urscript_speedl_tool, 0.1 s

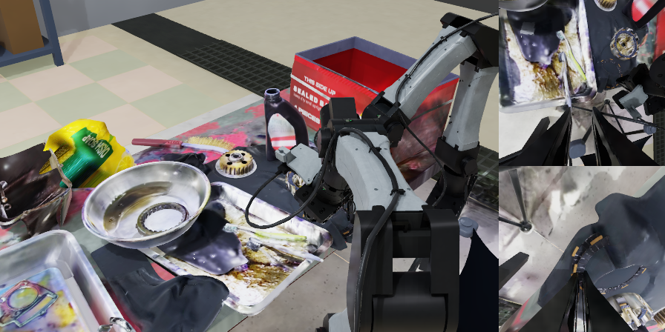R 232 718 839, -13 99 0, -99 -13 3, 9. L 118 564 673, -14 88 45, 72 -22 66, 30. Camera 741, 0 57 82, 100 0 0

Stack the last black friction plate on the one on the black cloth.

speedl(in_tool([0.009, -0.010, -0.003, 0.00, 0.01, -0.08]), a=5) # right
rq_move(192) # right
speedl(in_tool([0.000, 0.000, 0.000, 0.00, 0.00, 0.00]), a=5) # left
rq_move(176) # left
